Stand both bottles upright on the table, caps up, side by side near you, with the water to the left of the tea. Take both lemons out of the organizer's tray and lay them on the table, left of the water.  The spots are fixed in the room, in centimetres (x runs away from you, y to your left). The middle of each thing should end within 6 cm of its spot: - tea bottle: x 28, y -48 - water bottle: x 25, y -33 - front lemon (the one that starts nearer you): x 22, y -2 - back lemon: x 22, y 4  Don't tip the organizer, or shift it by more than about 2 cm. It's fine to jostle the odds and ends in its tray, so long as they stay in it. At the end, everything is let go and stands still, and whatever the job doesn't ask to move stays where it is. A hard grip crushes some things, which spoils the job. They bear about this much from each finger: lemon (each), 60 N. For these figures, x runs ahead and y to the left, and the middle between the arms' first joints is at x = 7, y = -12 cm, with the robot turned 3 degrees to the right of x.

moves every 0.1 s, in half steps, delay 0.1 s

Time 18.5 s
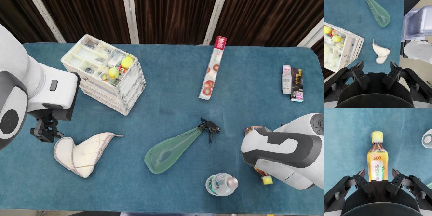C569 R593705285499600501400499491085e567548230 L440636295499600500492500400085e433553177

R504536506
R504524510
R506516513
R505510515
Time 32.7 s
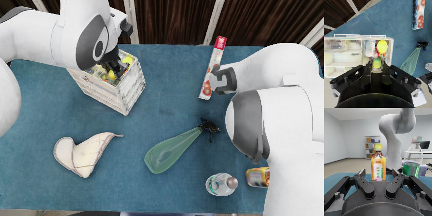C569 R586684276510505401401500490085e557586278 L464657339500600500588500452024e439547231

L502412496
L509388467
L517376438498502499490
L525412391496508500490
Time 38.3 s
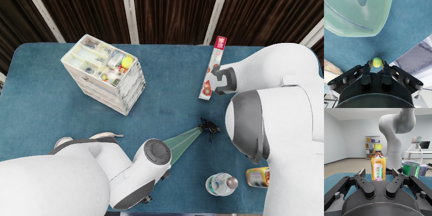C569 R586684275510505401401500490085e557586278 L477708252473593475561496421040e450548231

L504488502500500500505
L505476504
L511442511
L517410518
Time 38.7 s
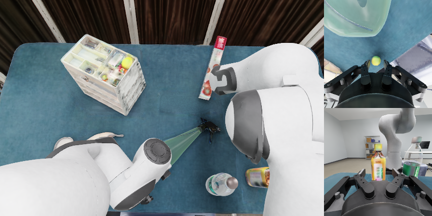C569 R586684275510505401401500490085e557586278 L477706251473593473562495422045e449547225

L521376532
L521354545505502498500
L517342574507498492500
L510338597507490488500
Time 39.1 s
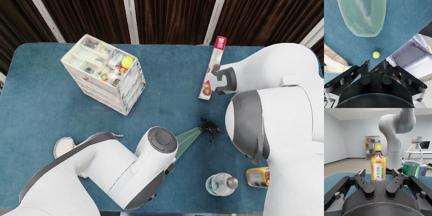C569 R586684275510505401401500490085e557586278 L480692255473592473562496422045e447545210

L504348623506484481500
L502360639503478477500
L499378653502474475500
L497392661500472474500
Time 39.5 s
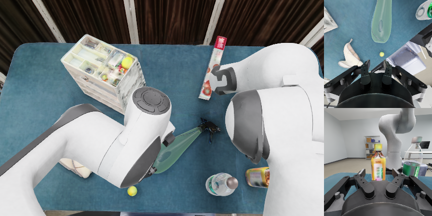C569 R586684275510505401401500490085e557586278 L481666275485596478569494428045e442546198

L497404667500472474500
L499414672501472472500
L501426679501470472500
L500434686500470474500
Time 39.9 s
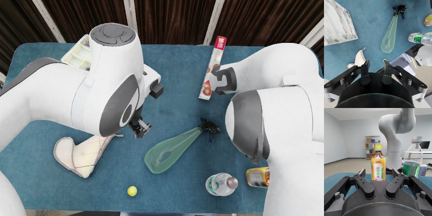C569 R586684275510505401401500490085e557586278 L481651299501599483578489438045e442545204

L500444692499472476500
L499452698499474476500
L499474688498478480500
L499492679496480483500
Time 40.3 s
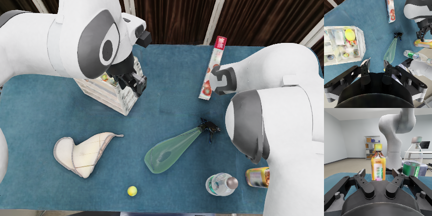C569 R586684275510505401401500490085e557586278 L481641321513598489582483446045e441545217

L500518638494484489500
L501536604495486491500
L499536566495490496500
L495528543496492498500
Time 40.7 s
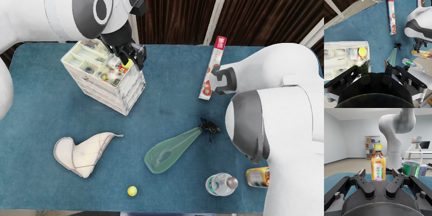C569 R586684275510505401401500490085e557586278 L482642339520597489584477450045e440547232

L494516532498492499500
L491510529497492501500
L489510526497492501500
L490512524497494501500
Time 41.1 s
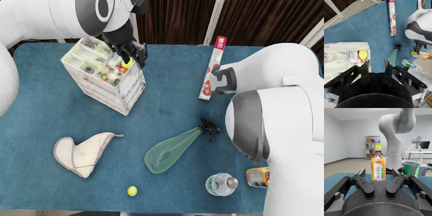C569 R586684275510505401401500490085e557586278 L482642340521597489584476451045e440548235

L489512521
L490512515
L492508510
L496502505
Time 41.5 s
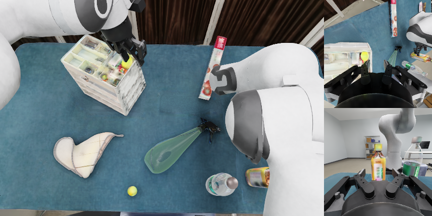C569 R586684275510505401401500490085e557586278 L481644343522597488585475454045e440548238

hold
L499496497
L500496494
L500498494
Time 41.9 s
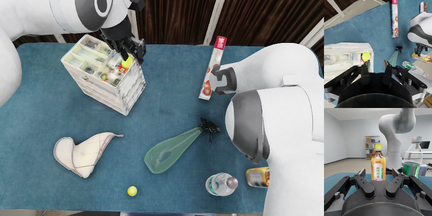C569 R586684275510505401401500490085e557586278 L480644344521597488585476454045e439549239

L501498492
L501498492
L500498494
L500498494
L498498495
L498498495
L498498495
L499498497
hold
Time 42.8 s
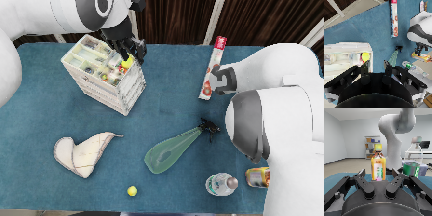C569 R586684275510505401401500490085e557586278 L481644343521597488585476453045e440549239

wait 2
L499502497
L499512502
L499522508
L500534515
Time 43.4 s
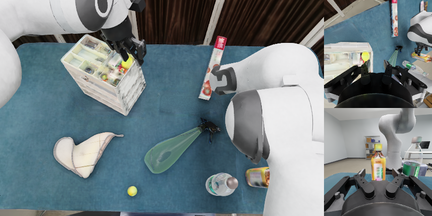C569 R586684275510505401401500490085e557586278 L481644342520597488585476453045e440549238

L501544524
L497548529
L496550531
L489540532
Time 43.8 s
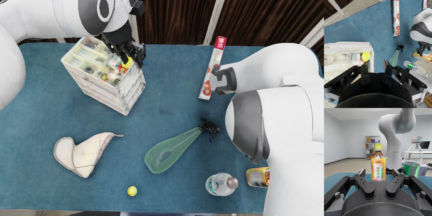C569 R586684275510505401401500490085e557586278 L480649343520597487585476454045e439549240

L482528534
L472518536
L466512540
L463512543
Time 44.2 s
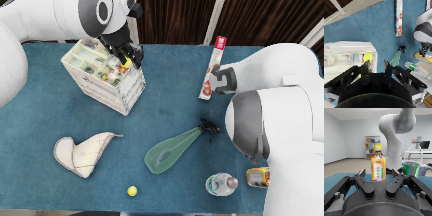C569 R586684275510505401401500490085e557586278 L477651344519597487586477455045e439550242

L460512546503504497500
L467514545507504503500
L475516541511504511500
L490518535513504516500
